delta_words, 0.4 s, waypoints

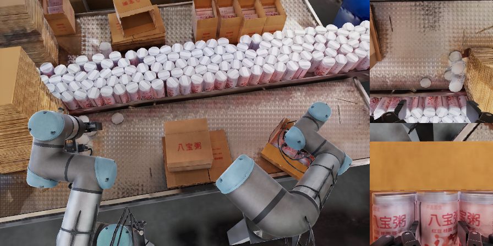R 499 1122 477, 3 100 -5, -77 5 64, 59. L -365 850 436, -7 90 42, -99 -1 -14, 87. Camera 1254, 0 88 48, 100 0 0

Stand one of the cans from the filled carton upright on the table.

R up 50 away 5 tipaway 0 close 39
